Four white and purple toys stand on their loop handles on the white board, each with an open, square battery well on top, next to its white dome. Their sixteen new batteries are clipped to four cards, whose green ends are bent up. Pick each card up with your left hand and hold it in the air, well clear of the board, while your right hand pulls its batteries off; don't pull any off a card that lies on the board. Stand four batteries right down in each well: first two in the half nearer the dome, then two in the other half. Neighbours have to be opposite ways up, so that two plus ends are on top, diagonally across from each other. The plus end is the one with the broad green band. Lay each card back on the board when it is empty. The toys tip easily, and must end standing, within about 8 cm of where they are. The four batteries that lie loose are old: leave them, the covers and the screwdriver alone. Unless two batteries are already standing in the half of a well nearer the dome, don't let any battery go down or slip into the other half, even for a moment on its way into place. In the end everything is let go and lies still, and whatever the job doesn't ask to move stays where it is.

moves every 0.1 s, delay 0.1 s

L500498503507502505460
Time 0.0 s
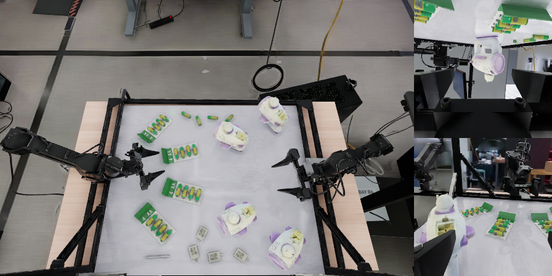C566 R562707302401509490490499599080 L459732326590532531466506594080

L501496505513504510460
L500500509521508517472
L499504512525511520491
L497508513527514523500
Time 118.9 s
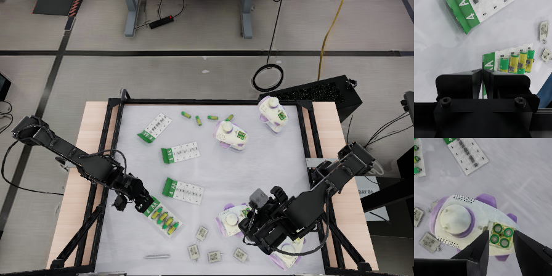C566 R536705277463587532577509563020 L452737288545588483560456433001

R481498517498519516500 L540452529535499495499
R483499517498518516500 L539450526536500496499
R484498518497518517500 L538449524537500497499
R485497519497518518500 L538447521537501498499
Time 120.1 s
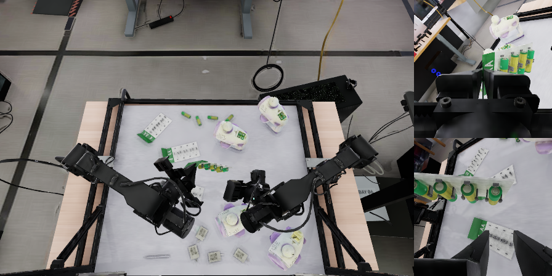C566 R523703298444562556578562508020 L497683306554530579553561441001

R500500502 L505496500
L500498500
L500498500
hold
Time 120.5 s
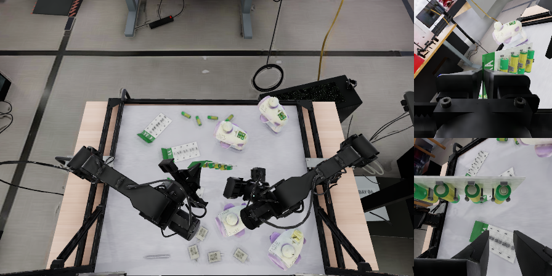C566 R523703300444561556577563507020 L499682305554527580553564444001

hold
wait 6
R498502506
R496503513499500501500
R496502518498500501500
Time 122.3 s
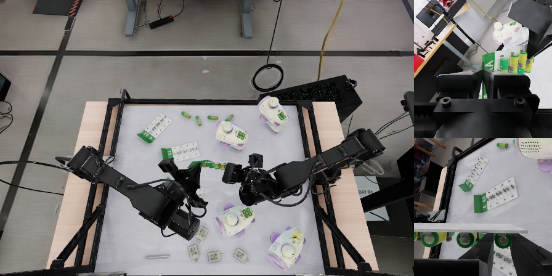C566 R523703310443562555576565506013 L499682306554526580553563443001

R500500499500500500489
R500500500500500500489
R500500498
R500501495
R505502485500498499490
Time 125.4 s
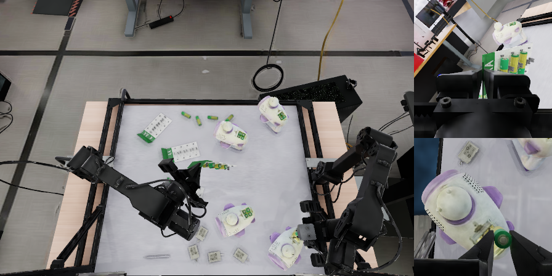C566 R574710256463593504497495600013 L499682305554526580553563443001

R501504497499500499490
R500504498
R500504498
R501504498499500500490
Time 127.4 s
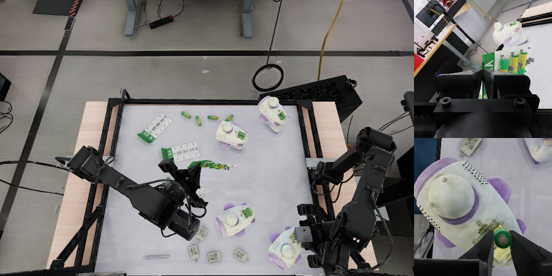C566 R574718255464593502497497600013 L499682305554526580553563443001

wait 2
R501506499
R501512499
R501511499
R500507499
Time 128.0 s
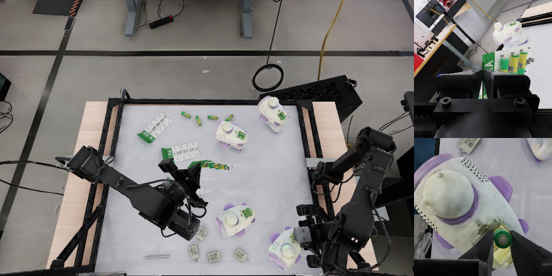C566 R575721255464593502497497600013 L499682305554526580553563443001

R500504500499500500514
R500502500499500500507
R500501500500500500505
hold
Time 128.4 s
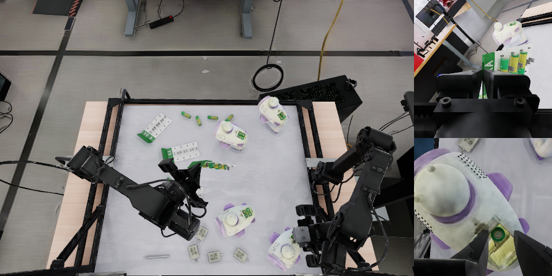C566 R575722255464593501498498600021 L499682305554526580553563443001

hold
hold
R499490500
R499479499
R487466500498507503500
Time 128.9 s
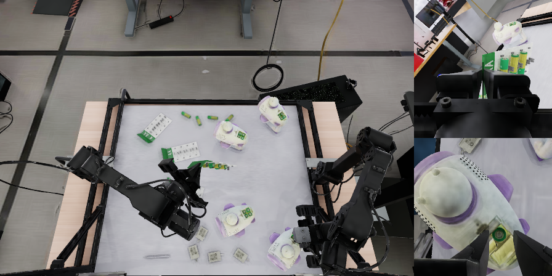C566 R575720255464593501498498600020 L499682305554526580553563443001

R476459502497515505500
R460464507494526509500
R451473513493532511500
R448481518492535513500
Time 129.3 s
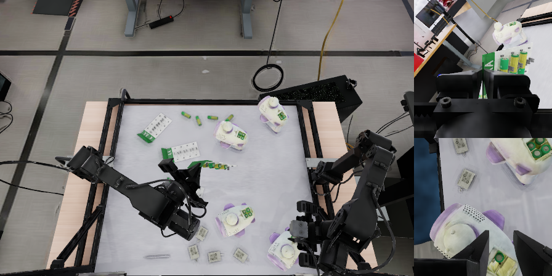C566 R563706257456590507523504597020 L499682305554526580553563443001

R449486521492534514500
R450490525491534514500
R450492529491534515500
R453493534491533516500
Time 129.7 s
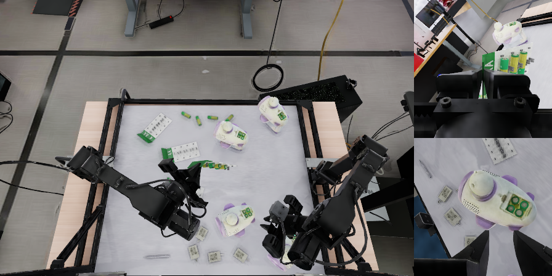C566 R543701267446582522563522575020 L499682305554526580553563443001

R455495537491533517500
R458496542492532518500
R461497546492532518500
R468497548493529517500
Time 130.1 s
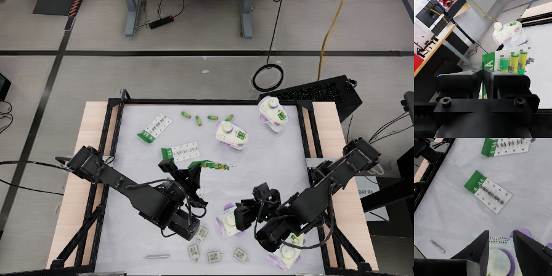C566 R529700280442572537580543542020 L499682305554526580553563443001

R473498547494526516500
R483498536496518511500
R491498527498511507500
R497499513499504503500
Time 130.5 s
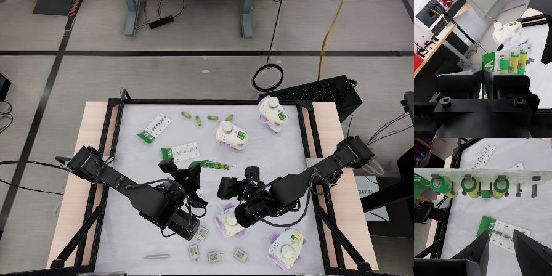C566 R518699298443563553577563509020 L499682305554526580553563443001

R499499504
hold
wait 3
R499500507
R499499514
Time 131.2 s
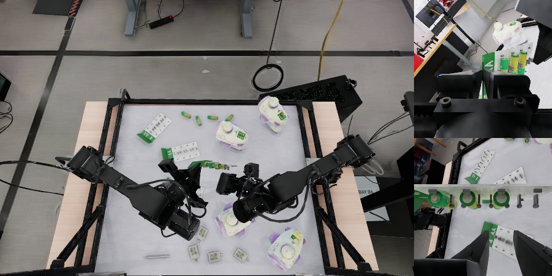C566 R518699301443562554576564506020 L499682305554526580553563443001

R499499518
R500498516
R501499511
R501499508
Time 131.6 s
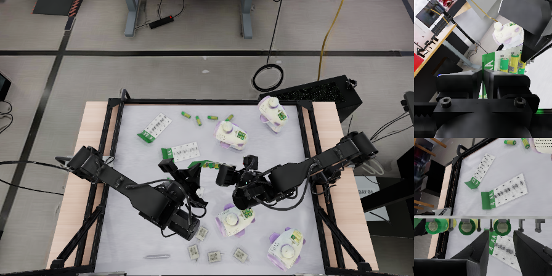C566 R518698308443562554576564506020 L499682305554526580553563443001

R500500504499500500480
R500500501499500500480
R500500500500500500489
R500500500500500500489
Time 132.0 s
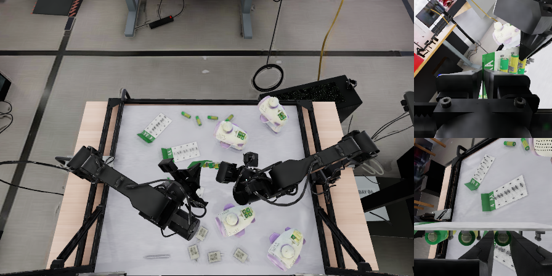C566 R518698309443562554576564506013 L499682305554527580553563443001

R500500500500500500489
R500500498
R500501495
R504502487500499499490
R508504479501497499490
R519505466502489495490
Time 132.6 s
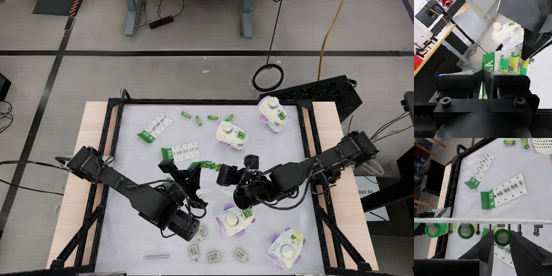C566 R519698306443563553576564506013 L499682305554527580553563443001

R529507458503482490490
R537507452505476486490
R541507449505473486490
R545508451506470485490
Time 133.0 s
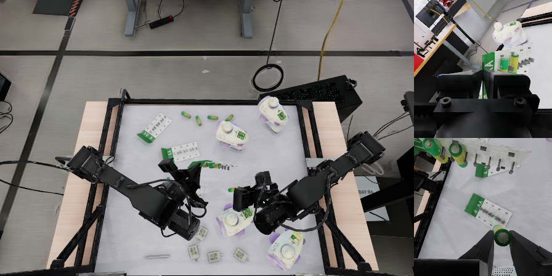C566 R530700288440569540580552530013 L499682305554526580553563443001

R548509454507469485490
R551509459509468485490
R553509463510468485490
R554509468510467486490
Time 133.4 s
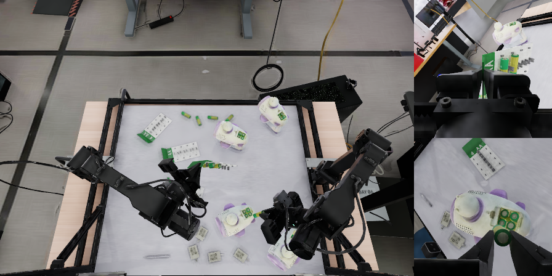C566 R549703270442579522568531567013 L499682305554526580553563443001

R555509471510466486490
R554510477510466487490
R552510481511466487490
R543511484510469489490
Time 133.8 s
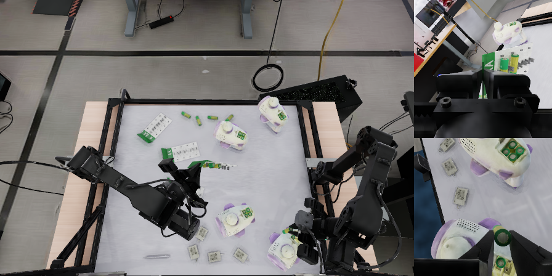C566 R569706259452587507533510594013 L499682305554526580553563443001

R534512485509471490490
R514512487506480493490
R498512489503488496490
R494508494501496499490
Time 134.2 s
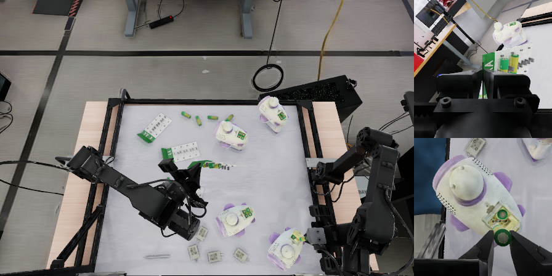C566 R579711252462592501499498600013 L499682305554526580553563443001

R498503498
hold
hold
hold
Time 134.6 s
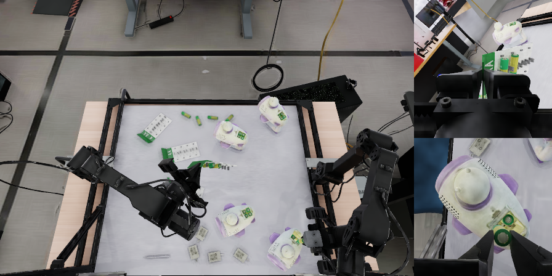C566 R578712251462593501497498600013 L499682305554526580553563443001

R499502500
R499503500
R499504500501500499490
R499504500
R499504499
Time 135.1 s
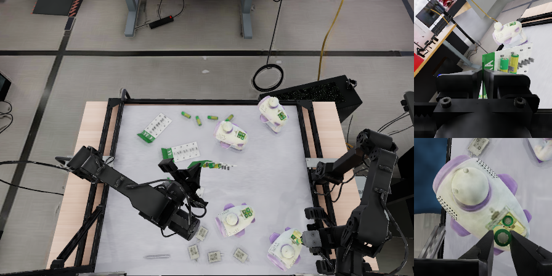C566 R578713251463593502498497600013 L499682305554526580553563443001

R500504499
R500505500
R500505500
R500504500
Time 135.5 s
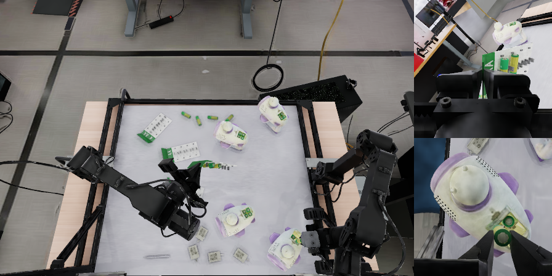C566 R578715251463593502498497600013 L499682305554526580553563443001

R500503500
R500504501
R500504501
R499504500
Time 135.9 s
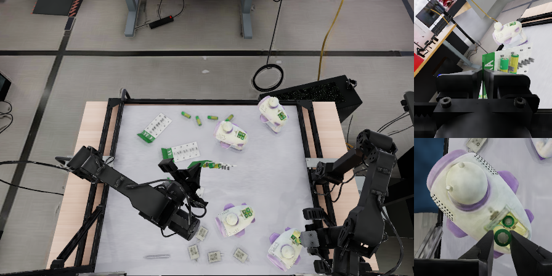C566 R578716252463593502498497600013 L499682305554526580553563443001

R500504500
R500504500
R500502500
hold
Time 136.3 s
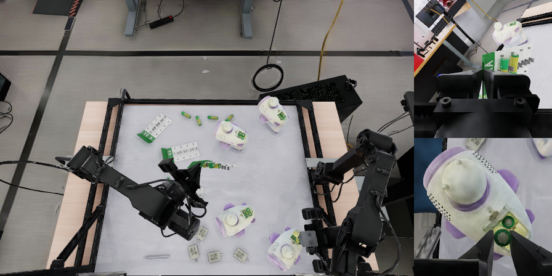C566 R577718252463593502498497600013 L499682305554526580553563443001

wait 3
R500506500
R500512500
R500512500
R500509500
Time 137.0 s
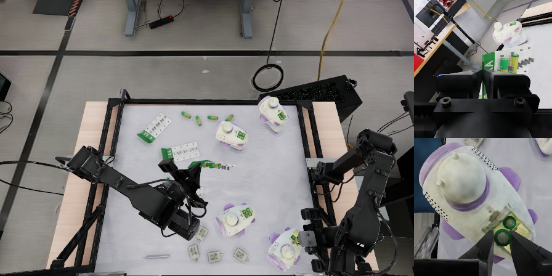C566 R577721252463593502498497600013 L499682305554526580553563443001

R500504499500499500514
R500501499500499500507
R500500500500500500505
hold
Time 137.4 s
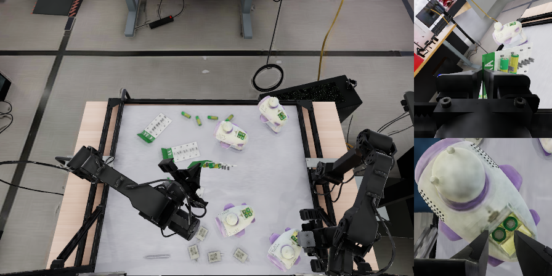C566 R577722252463593501497497600021 L499682305554526580553563443001

hold
hold
R500490500
R500479500
R486465499498508503500
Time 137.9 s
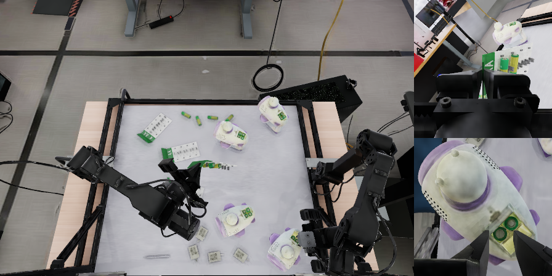C566 R577720252463593501497497600020 L499682305554526580553563443001

R473458499496515506500
R457462505493526509500
R446470511492532511500
R441478518491535513500
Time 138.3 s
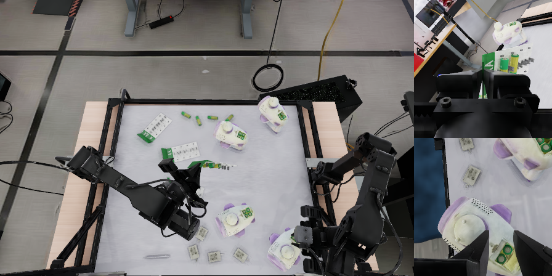C566 R565705253456589506522504597020 L499682305554526580553563443001

R442483522491535514500
R443488528490535515500
R444489531490534515500
R447490537491534516500
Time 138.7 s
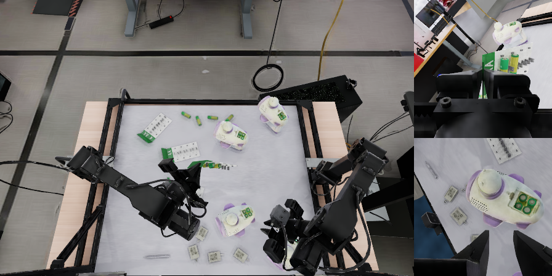C566 R543699263445581521563524574020 L499682305554526580553563443001

R449491541491534517500
R453493546491533517500
R455494550492532517500
R463494550493528516500
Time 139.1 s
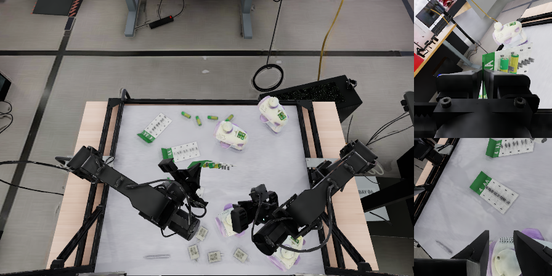C566 R524697281441571539581547535020 L499682305554526580553563443001

R470494549495525515500
R481495538496517511500
R489496527498510507500
R496498512499504503500
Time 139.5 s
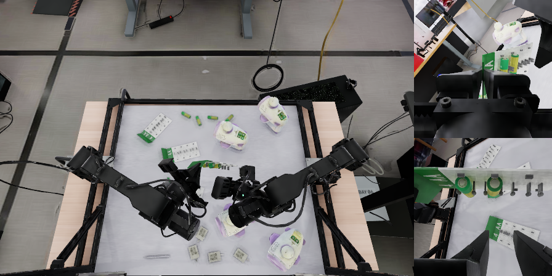C566 R514695298443563553577563508020 L499682305554526580553563443001

R499499504
hold
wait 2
R498499505
R496497510
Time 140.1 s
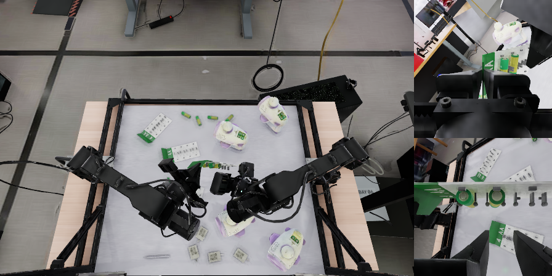C566 R513695301443562554576565506020 L499682305554526580553563443001

R497496514
R499497514
R500497512
R500498510
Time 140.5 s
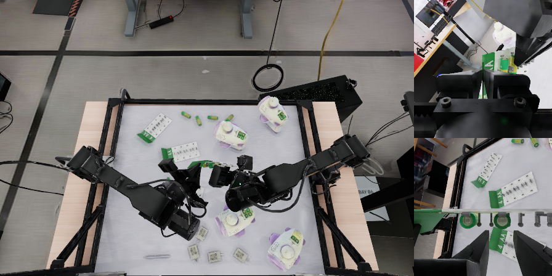C566 R512694306443562554576565506020 L499682305554526580553563443001

R500499507
R500499506
R500499503500500500480
R500500500500500500480
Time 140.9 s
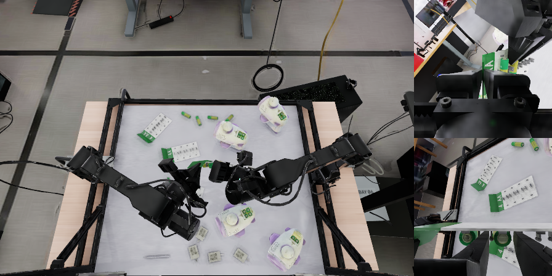C566 R512693309443562554576565506017 L499682305554526580553563443001

R500500500499500500488
R500500500500500500489
R500500500500500500489
R499500497
R500501495
R502504483500497499490
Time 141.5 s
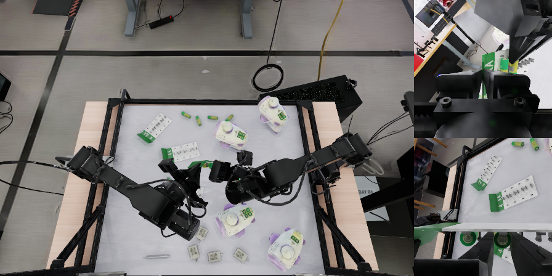C566 R512693308443562554576564506013 L499682305554527580553563443001

R504505473501495498490
R516509458503486491490
R528510450505477486490
R539511445507470483490
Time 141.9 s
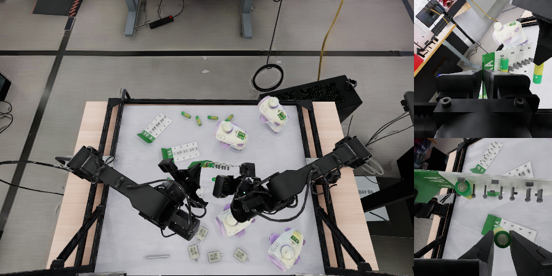C566 R515695299442564550578561513013 L499682305554527580553563443001

R545512446508467482490
R551512451509466482490
R554513456510465483490
R558513463510464484490
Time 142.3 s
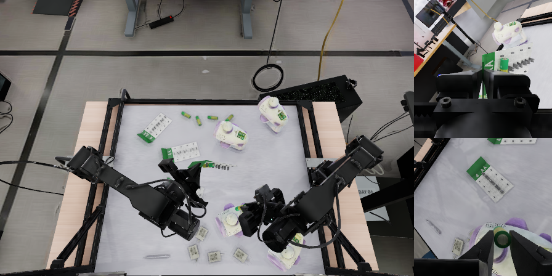C566 R531699277441575530576538553013 L499682305554527580553563443001

R559514467510463484490
R561514474510463485490
R562515479510463486490
R559516487510465487490
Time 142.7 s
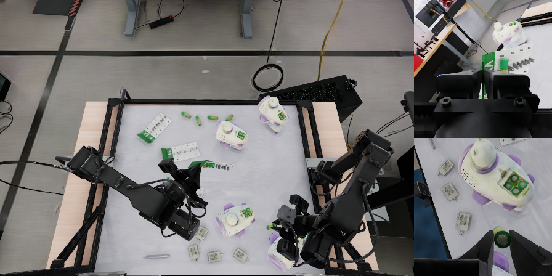C566 R557705262450586510539512591013 L499682305554527580553563443001

R556517491509467489490
R540517496506477492490
R527517499504484495490
R511509501502493498490
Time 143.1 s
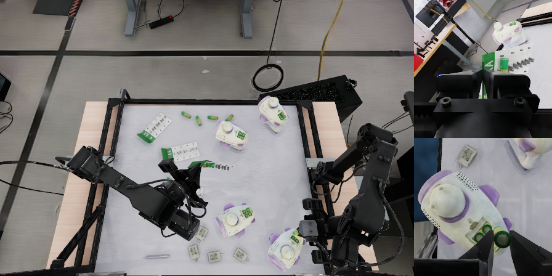C566 R576711258461592502501499600013 L499682305554527580553563443001

R503503500
hold
hold
hold
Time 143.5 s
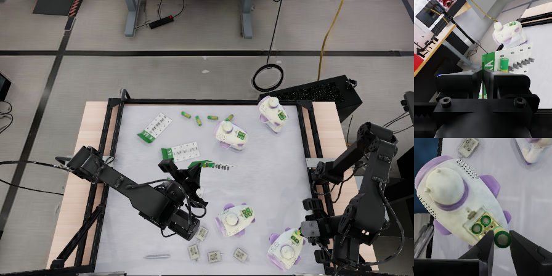C566 R577713258462592501497498600013 L499682305554527580553563443001

hold
R500501499500500499490
R499502498500500498490
R498503497
R499504499
R499505500
R500505500
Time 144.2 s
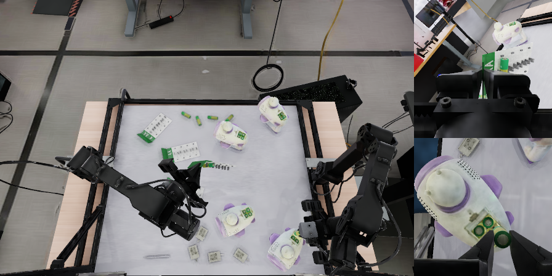C566 R577714257463593501497498600013 L499682305554527580553563443001

R501505500
R501505499
R500505499
R500505500
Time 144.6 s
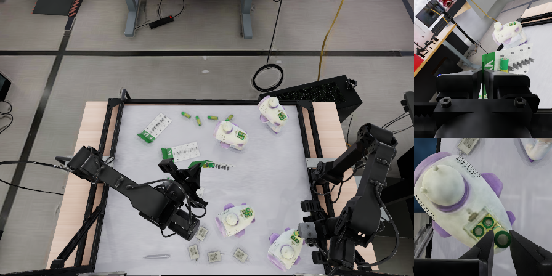C566 R577716257463593501497498600013 L499682305554527580553563443001

R500505500
R500505500
R500503500
hold
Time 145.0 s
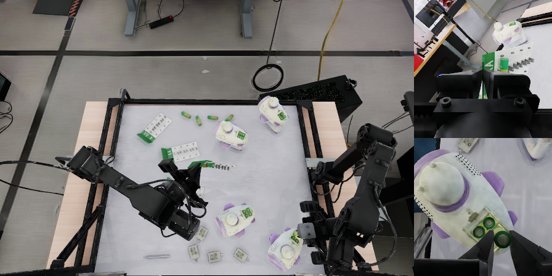C566 R577717257463593501497498600013 L499682305554527580553563443001

hold
hold
R500507500
R500513500
R500513499
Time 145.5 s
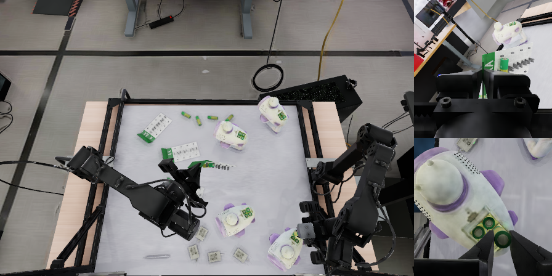C566 R577719257463593501497498600013 L499682305554527580553563443001

R500509499501501499490
R500504499501500499514
R500501500500500500507
R500500500499500500505
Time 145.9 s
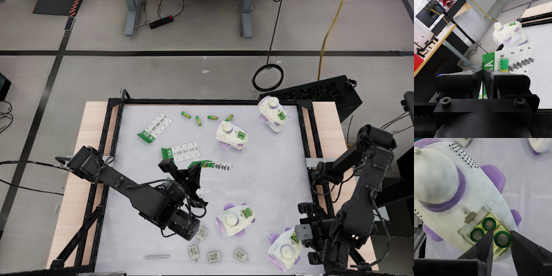C566 R577722257464593502497497600014 L499682305554527580553563443001

hold
hold
hold
hold
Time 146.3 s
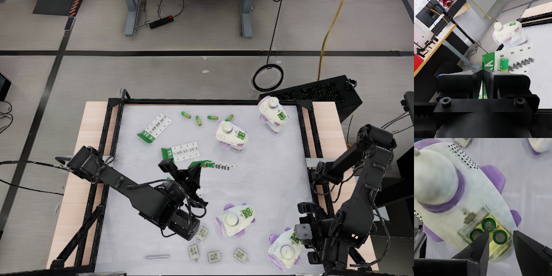C566 R577722257464593502498497600020 L499682305554527580553563443001

R500490500
R499479500
R482471500498511504500
R466469502496521507500
R451471506493529511500
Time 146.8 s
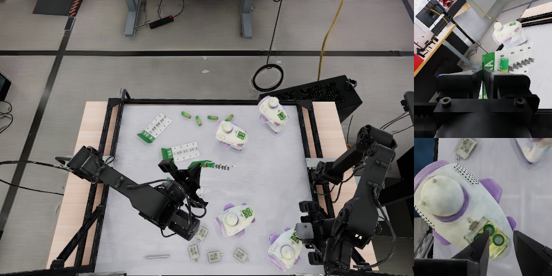C566 R575716257463593502501498600020 L499682305554527580553563443001

R446475510492533512500
R444480515492534513500
R444482518491534514500
R445485524491534515500
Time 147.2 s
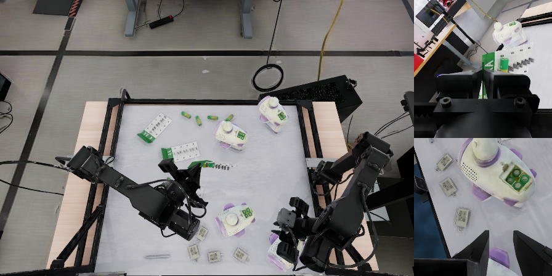C566 R552705262450585515549514586020 L499682305554527580553563443001

R446485528491534515500
R448485533491533516500
R449485536491532517500
R452485542492532517500
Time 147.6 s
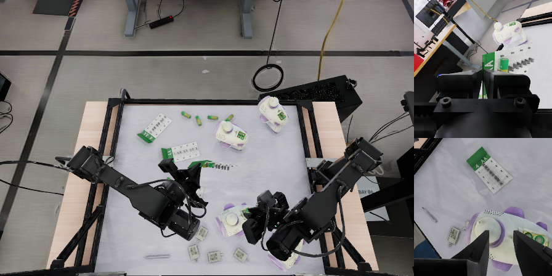C566 R531699275442576531576536554020 L499682305554527580553563443001

R454486546492531517500
R461487545493528516500
R467488542495524515500
R478490532497516510500
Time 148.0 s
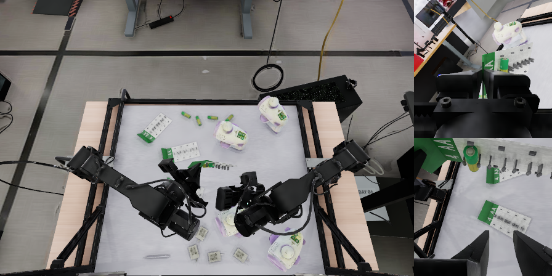C566 R515694292442566549580558516020 L499682305554527580553563443001

R486492523498509506500
R493495510499503503500
R497498503
hold
